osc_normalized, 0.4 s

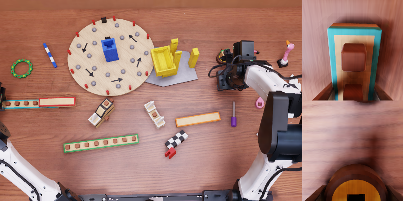R 411 -275 19, 25 0 -97, 4 -100 1, 51. L 346 533 16, -1 -1 -100, 100 1 -1, 31. Camera 48 24 895, 32 -2 -95, -3 -100 1

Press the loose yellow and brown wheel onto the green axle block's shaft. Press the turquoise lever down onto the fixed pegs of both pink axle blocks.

[0.054, 0.001, 0.231, -0.003, -0.056, 0.008, 0.03, 0.022, 0.026, 0.259, 0.043, -0.044, 0.003, 0.47]
